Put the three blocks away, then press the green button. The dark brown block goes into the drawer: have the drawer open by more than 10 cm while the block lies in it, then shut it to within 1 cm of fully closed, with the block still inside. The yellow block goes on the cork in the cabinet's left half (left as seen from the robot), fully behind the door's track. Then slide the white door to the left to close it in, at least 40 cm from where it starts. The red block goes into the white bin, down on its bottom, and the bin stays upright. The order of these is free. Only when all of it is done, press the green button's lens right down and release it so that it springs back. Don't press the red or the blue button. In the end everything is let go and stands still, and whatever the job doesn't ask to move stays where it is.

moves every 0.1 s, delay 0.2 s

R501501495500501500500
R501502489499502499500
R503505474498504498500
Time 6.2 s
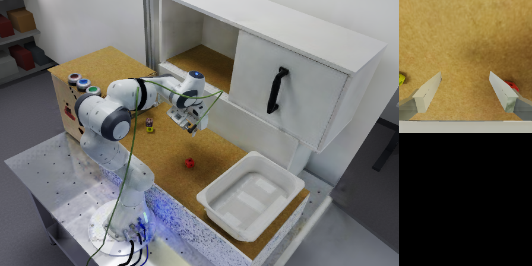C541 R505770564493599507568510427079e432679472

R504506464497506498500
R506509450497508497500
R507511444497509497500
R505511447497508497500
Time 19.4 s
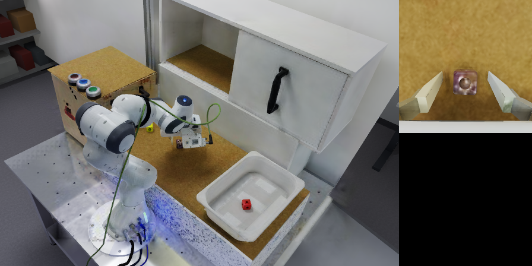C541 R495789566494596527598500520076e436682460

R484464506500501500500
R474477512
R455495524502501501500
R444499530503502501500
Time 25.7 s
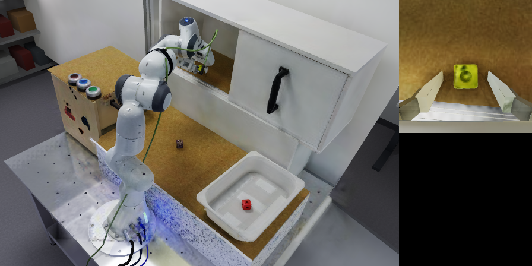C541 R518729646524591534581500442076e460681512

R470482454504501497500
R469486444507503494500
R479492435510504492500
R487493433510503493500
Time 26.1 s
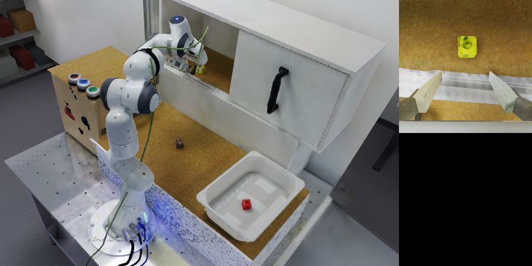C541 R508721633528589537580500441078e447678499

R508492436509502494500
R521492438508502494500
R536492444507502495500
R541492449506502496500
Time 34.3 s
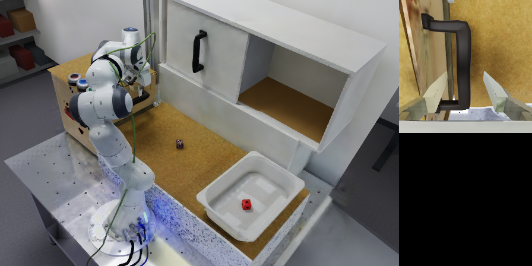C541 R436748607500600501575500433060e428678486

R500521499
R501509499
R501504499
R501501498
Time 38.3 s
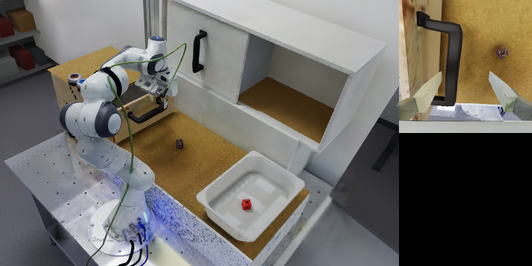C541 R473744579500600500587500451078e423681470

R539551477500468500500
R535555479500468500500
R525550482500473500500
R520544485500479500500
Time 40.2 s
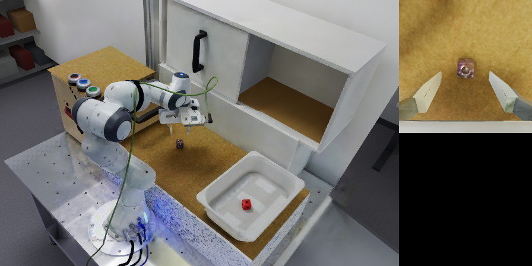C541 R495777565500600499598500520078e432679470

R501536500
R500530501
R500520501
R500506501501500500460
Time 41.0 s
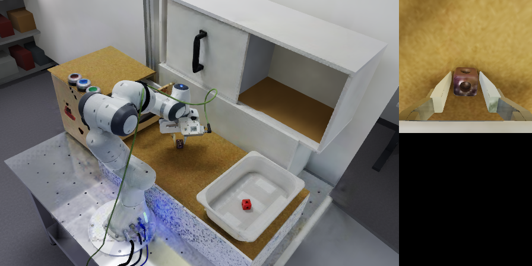C541 R495792565500600500598500520041e436678475

R500500499500500500465
R500494499500499500465
R500487500
R497468502500496500490
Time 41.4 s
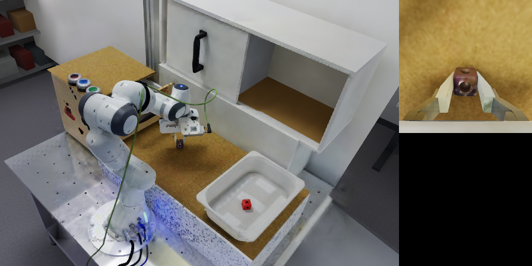C541 R495791565500600500598500520035e436678474

R493454504500493500490
R482442511500490501490
R474440517500488501490
R466443525500488501490
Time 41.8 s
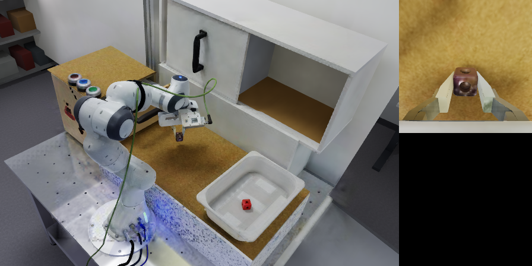C541 R493778567500600500596500528035e433679470

R463446527499489500490
R462447527499488500490
R462447529499488500490
R460452532500488501490
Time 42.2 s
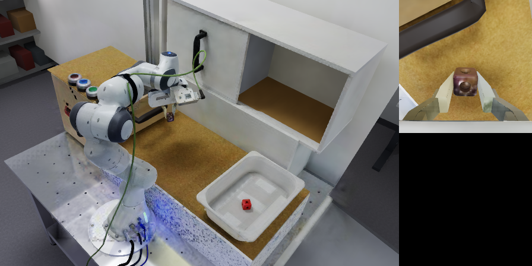C541 R479754577500600500590499545035e433680467

R457458535499488501490
R452470540499488501490
R450477543499488500490
R452492543499489500490
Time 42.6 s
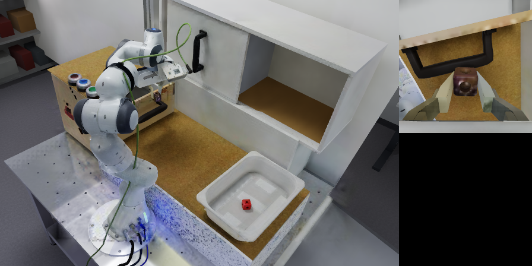C541 R459734592500600500578500562035e437678476

R455501540499490500490
R468520531500493500490
R477533523500495500490
R490548510
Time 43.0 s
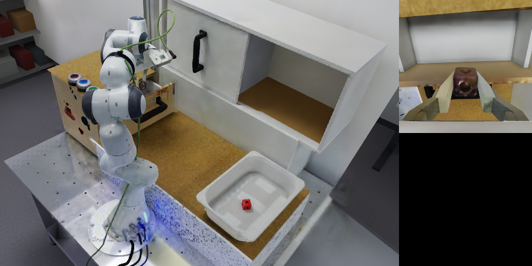C541 R440735609499600500568501573035e440676488

R496555504
R501557501
R501555501
R500541501
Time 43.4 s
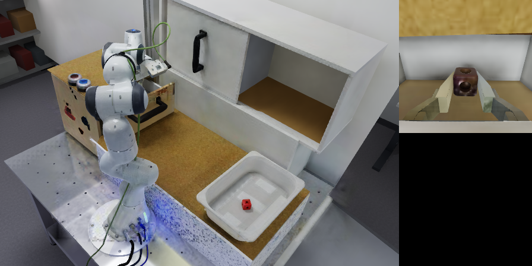C541 R438754611499600499567501575035e441676493

R500530501
R500516500
R500512500
R500506501
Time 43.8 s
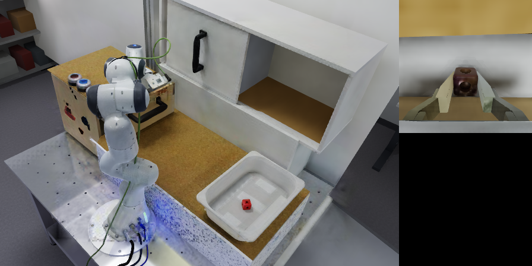C541 R438770611499600499567501575035e442676496

R500502501
hold
hold
hold
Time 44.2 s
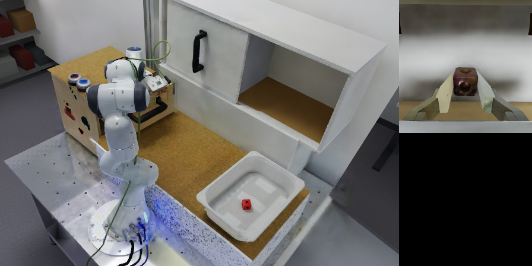C541 R437773611499600499567501575035e442677496

R501499500501500499540
R500498500501500500540
R500493499500500500539
R500488499500500500519
R500470500
R501456500
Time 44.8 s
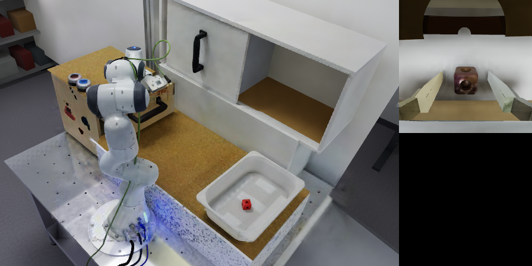C541 R437771611500600500567500575076e441676495

R500440499
R500434499
R504443494
R509455490
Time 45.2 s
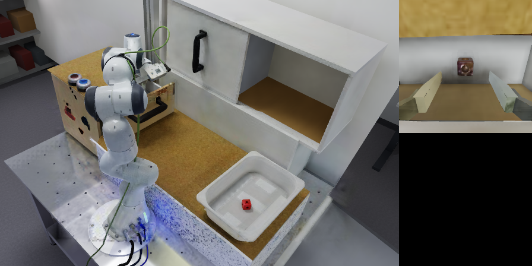C541 R437752612500600501567499575078e440676492

R520476477
R528487467
R534497457
R534501456
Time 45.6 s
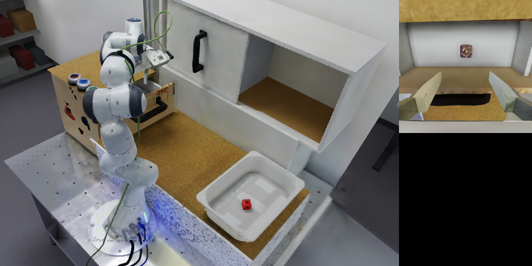C541 R443736605500600500567500575078e439676486

R525513468
R517522479
R504533495
R498535502
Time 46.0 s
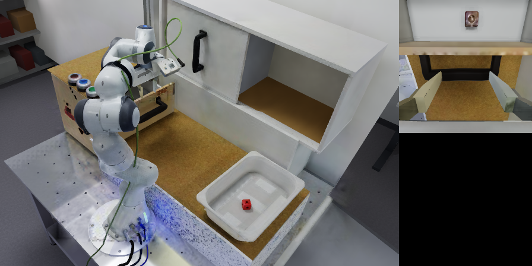C541 R455738590500600500567500574078e436678473

R488523511
R482511517
R477500523
R476499524
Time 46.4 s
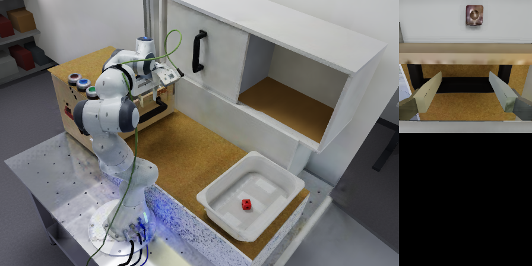C541 R453749591500600500566500575078e436678473

R468500531
R462500536
R460500537
R462499535
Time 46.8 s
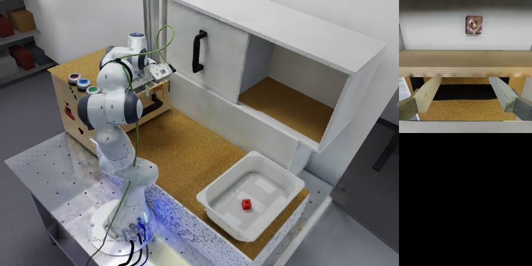C541 R442749601500600500567500575078e438677482

R472499527
R479499520
R488499512
R492499509
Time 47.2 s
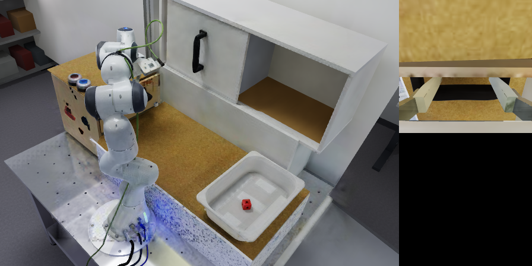C541 R428749614500600500566500575078e440676494

R493499507
R494499507
R496499505
R497499504
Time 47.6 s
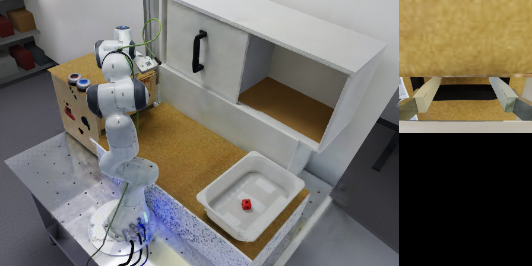C541 R425749616500600500567500575078e441677498

R497499504
R497499504
R497499504
R497499504
R497499504
R497499504
R499493502501501500500
R502487499501502500500
R502472490501504500500
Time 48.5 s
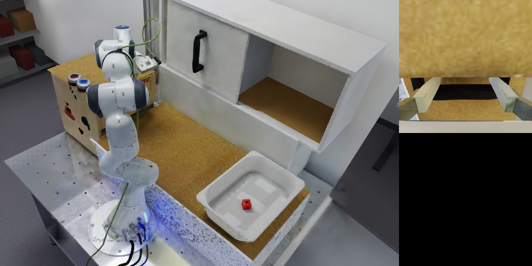C541 R425749617500600499567500574078e441677498

R502462481500507501500
R485460474500506501460
R469466473500505500460
R450473471500504500460
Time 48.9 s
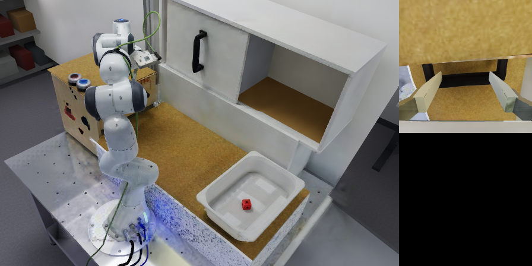C541 R425735610500600500573500569065e439676492

R443473470499504500460
R445474471499504501466
R448476473500503500484
R461489480
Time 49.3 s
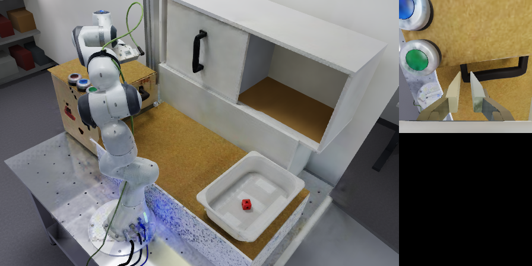C541 R405725600500600500576500565008e436677486

R469501484500502500500
R484519493
R492529497
R499525499
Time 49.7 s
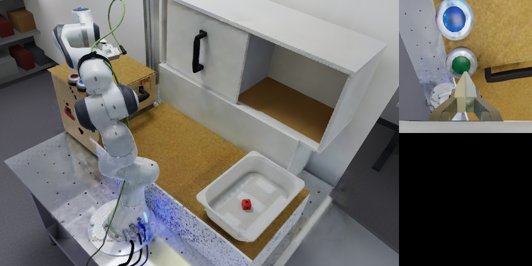C541 R389722591500600500578500562000e434677483

R499514499
R500505500
R500507500
R500508500
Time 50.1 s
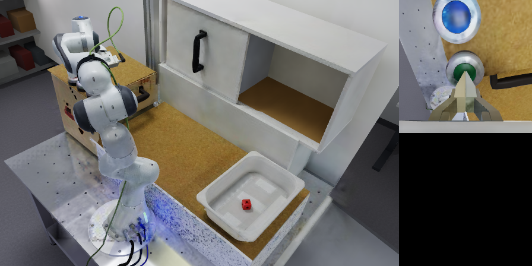C541 R388731591500600500579500562000e434677481

R500507500
R500507500
R500507500
R500507500
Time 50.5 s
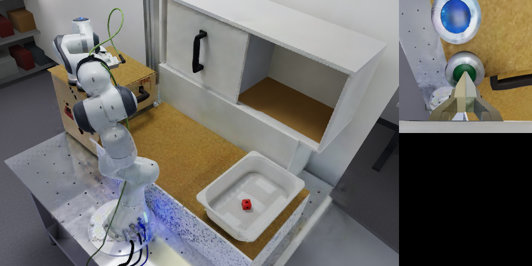C541 R388732591500600501579499562000e434677481

R500507500
R500507500
R500507500
R500507500
R500507500
R500502500
R500497500
R500482500499500500540
R500467500499500500540
R500459500500500500540
R500463501500500500540
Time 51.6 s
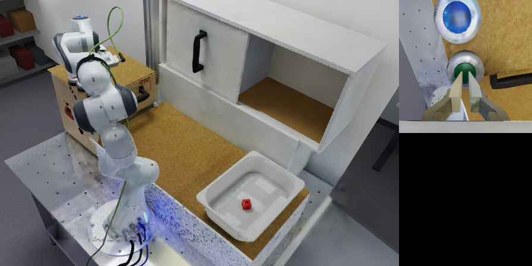C541 R388725591500600500579500562030e434677482

R500475501500500500536
R501484501499500500520
R500494501499500500506
R500498501
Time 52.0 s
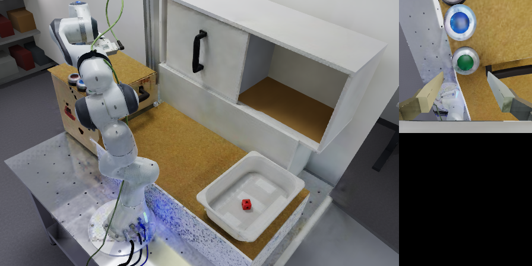C541 R388714591500600500579500562075e434677485

hold
hold
hold
hold
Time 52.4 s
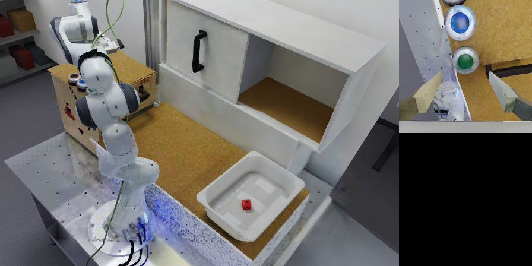C541 R388713591500600500579500562078e435677486

hold
hold
hold
hold
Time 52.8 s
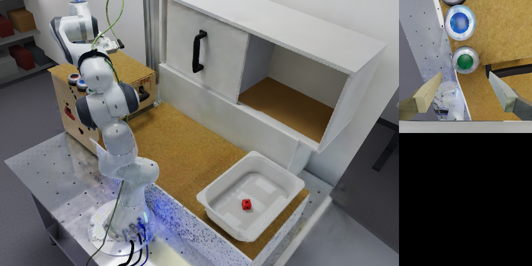C541 R388713591500600500579500562078e434677486

hold
hold
hold
hold
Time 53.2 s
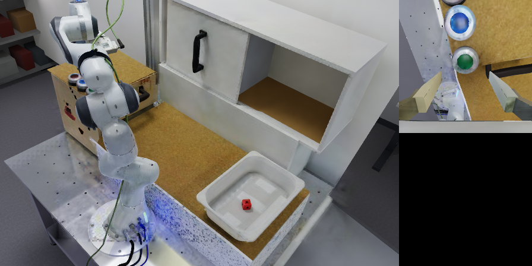C541 R388713591500600500579500562078e434677486

hold
hold
hold
hold
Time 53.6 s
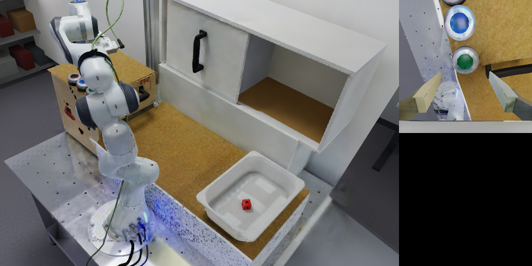C541 R388713591500600500579500562078e434677486

done
